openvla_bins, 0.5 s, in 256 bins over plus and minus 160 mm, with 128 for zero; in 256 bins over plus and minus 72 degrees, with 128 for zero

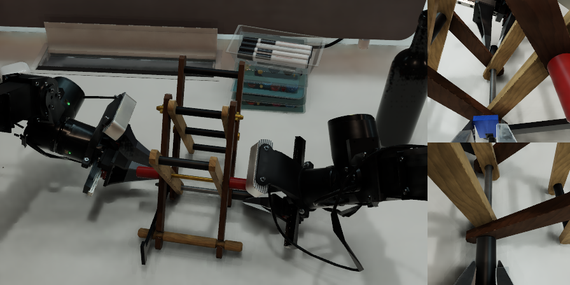R 59 83 787, -78 16 61, 16 -88 44, 16. L -91 40 782, 93 34 11, -17 68 -71, 17. Camera 625, 0 -72 -69

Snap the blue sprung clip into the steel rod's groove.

128 128 128 128 128 128 0 128 131 131 128 128 128 0
